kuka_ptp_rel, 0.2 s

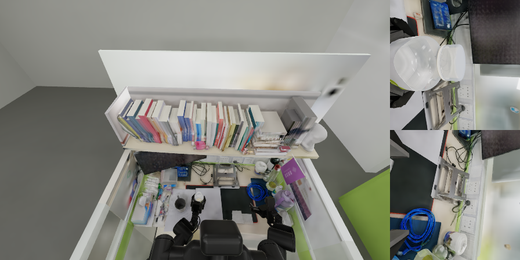R joints 23 -11 -27 -151 0 69 42, 358 -325 222, 78 23 -58, 27 -96 -1, 107. L joints 11 21 -34 -107 14 6 28, 424 73 96, 95 -17 -26, -18 -98 0, 68. Camera -47 80 1322, 70 4 -71, 4 -100 -1

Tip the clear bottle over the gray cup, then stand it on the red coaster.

L: PTP_REL {A1 -0.06, A2 -0.20, A3 -0.10, A4 1.01, A5 -0.13, A6 -0.80, A7 -0.15}
L: GRIP(27.3)
